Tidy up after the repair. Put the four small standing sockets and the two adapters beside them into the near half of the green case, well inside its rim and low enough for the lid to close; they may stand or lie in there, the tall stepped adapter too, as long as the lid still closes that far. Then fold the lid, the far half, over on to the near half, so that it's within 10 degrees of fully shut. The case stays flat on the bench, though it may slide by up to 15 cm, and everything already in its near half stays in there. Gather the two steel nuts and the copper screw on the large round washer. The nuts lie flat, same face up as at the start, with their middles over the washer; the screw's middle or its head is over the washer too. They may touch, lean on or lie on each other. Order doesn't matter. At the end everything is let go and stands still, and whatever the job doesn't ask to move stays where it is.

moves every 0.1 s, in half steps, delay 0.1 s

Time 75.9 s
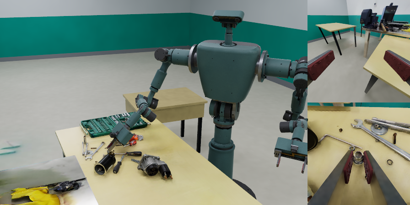C520 R437707631437571469456501590015e479670726 L637672525453526416413500549086e705675647 E500539

R514446570520498462490
R519468599522500453490
R525494619523500451490
R523500624525500450490
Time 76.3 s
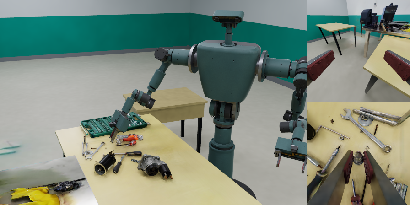C520 R441700651464592482456501590015e474667729 L637672525453526416413500549086e705675647 E500539

R522500623526500451490
R522498623525500450490e489492525
R525498623525500450490e491492525
R525498623525500450490
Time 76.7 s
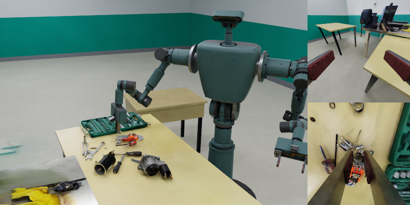C520 R446700679502600501455500589015e471664736 L637672525453526416413500549086e705675647 E500539

R525498623525500450490
R525498623525500450490
R523498624525500450490
R521506616524500452490
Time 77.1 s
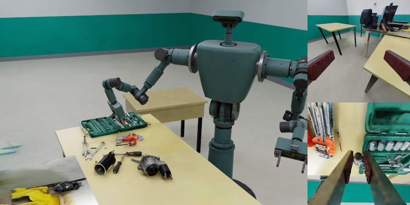C520 R451700706539590519455501589015e468661743 L637672525453526416413500549086e705675647 E500539

R522514609523500455490
R513530564515502473490
R504544520507502492490e496490514
R503534505e495490512
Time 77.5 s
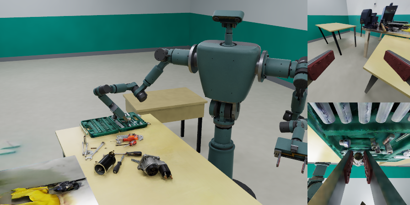C520 R454706721557577528455500590015e467658748 L637672525453526416413500549086e704675647 E500539

R499520503
R498510501499500498514
R500502500499500498510
hold
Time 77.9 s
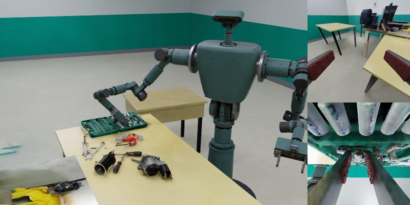C520 R455708721558576529455500589027e467657749 L637672525453526416413500549086e704675647 E500539

hold
hold
hold
R500482500
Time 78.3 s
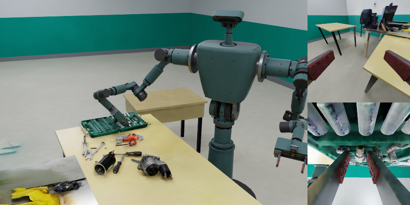C520 R455708721558576529455500589025e467657749 L637672525453526416413500549086e704675647 E500539

R500462500
R490462453497506511500
R480468406494512522500
R476482383493512525500
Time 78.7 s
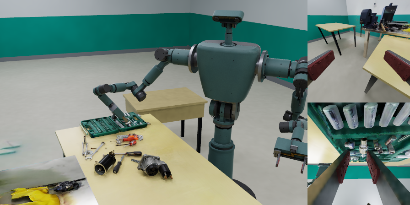C520 R452701712553581524461499592025e465657744 L636672524452526416413500549086e704675647 E500539

R474496372493514525500e479506427
R472500369491514526500e484502422
R473500371491514525500
R475500370493514525500
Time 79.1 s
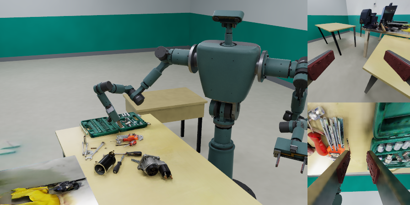C520 R447701685539591515471496596025e462659728 L636672524452526416413500549086e704675647 E500539

R472500369493514525500
R472500369491514525500
R473498371492514527500
R473498371494516526500
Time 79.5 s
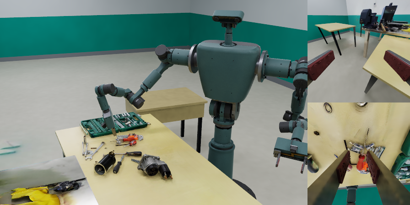C520 R440701657521598507483497599025e462658709 L636672524452526416413500549086e704675647 E500539

R474498368493516525500
R476510376493514525500
R475520383493512525500
R486536430494508515500
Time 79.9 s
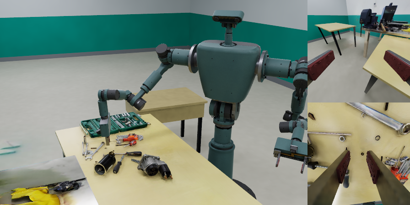C520 R435704630503600501495499600025e463655694 L637672524452526416413500549086e704675647 E500539

R496548477498502505500
R500538496
R502522499
R500510500
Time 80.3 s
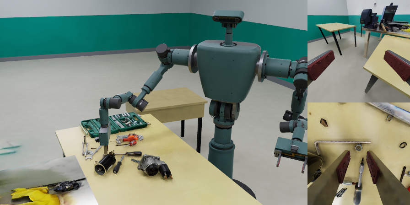C520 R434710625500600499496501600025e466655689 L637672525453526416413500549086e705675647 E500539

hold
hold
hold
R497512502500498500500
R493524504499494498500
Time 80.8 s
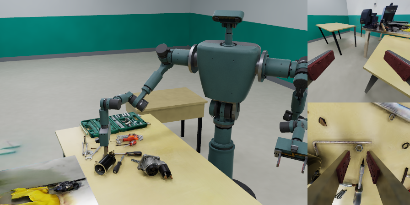C520 R434712625500600499495501600025e466655689 L637672525453526416413500549086e705675647 E500539

R497524502
R500518500
R500510500500500500475
R500502500500500500475
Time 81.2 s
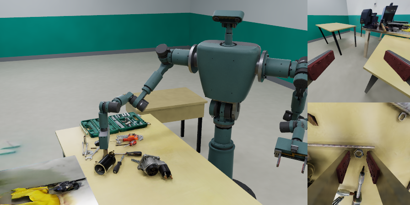C520 R433716625501600499494501600014e466656690 L637672525453526416413500549086e705675647 E500539

R500500500500500500487
R501500502500500500487
R500500500500500500487
hold
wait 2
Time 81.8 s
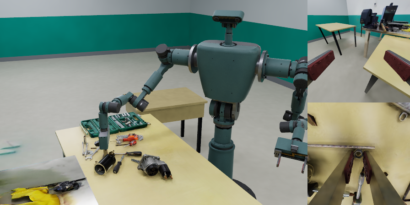C520 R433716625501600499494501600014e466655690 L637672525453526416413500549086e705675647 E500539

hold
R499480503
R498460501
R462450519
R425446542501498502490
R400472555
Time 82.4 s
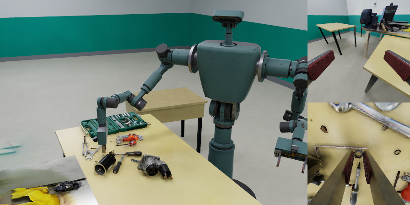C520 R426707630500600500492500600014e462653691 L637672525453526416413500549086e705675647 E500539

R390498561500498500490
R425524542
R463542520
R488538507
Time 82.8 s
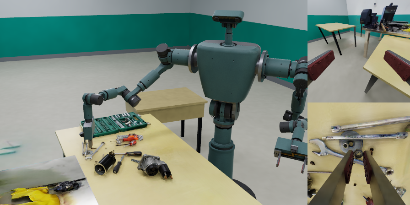C520 R409710640500600500492500600014e456648695 L637672524452526416413500549086e704675647 E500539

R497524502
R500512500500500500514
R500504500500500500505
hold
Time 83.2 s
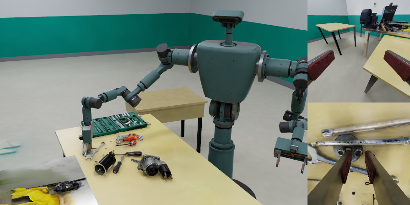C520 R409713640500600499492501600023e456649695 L637672524452526416413500549086e704675647 E500539

hold
hold
hold
R500480500
R500462500
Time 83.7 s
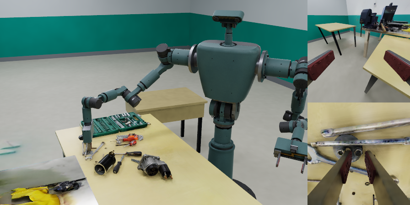C520 R410713640500600500491500600020e456648696 L637672524452526416413500549086e704675647 E500539

R502450524
R500442548
R498494533500502500495
R498550517500502500495
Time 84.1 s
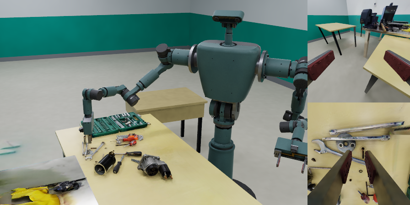C520 R409704645500600499492501600017e454649700 L637672525453526416413500549086e704675647 E500539

R501546506
R501528502
R500514500
hold
